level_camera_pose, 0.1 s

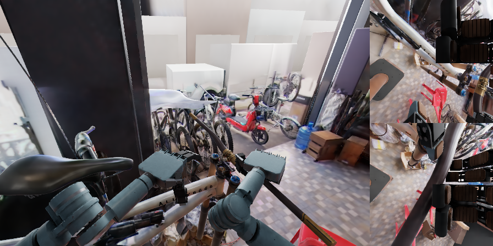R 271 451 472, 2 100 8, -91 6 -42, 26, tips -71 -75 106, -77 -117 114, -49 -115 106, -14 -80 58, 5 -92 53. L -9 417 393, 14 99 2, 20 -5 98, 142, tips -81 48 120, -116 207 90, -90 219 86, -12 82 60, 8 92 52. Base. Head -15 25. Camera 1697, 0 44 90, 100 1 0
R568613368502600508409506458026t500500500i500500500m500500500r500500500l500500500 L498604348514599502520495598142t500500500i500500500m500500500r500500500l500500500 B500500500 E500500

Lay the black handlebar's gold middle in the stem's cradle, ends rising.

R568614368502600508409505458000 L498604348514599502520495598145
